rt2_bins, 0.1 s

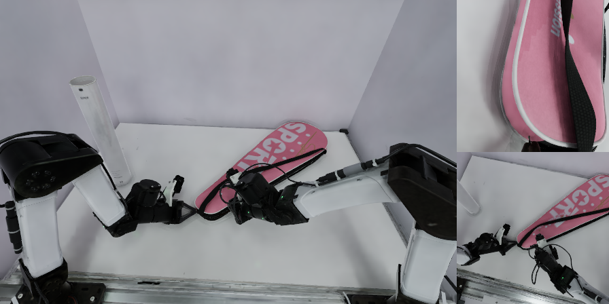R 266 -16 74, 59 42 -69, -58 81 0, 38. L 266 124 22, 43 -74 -52, -42 -67 61, 0. Camera -174 7 670, 75 1 -66, 3 -100 2

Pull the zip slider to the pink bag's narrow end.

0 139 117 128 124 134 128 145 128 128 128 128 128 128 255
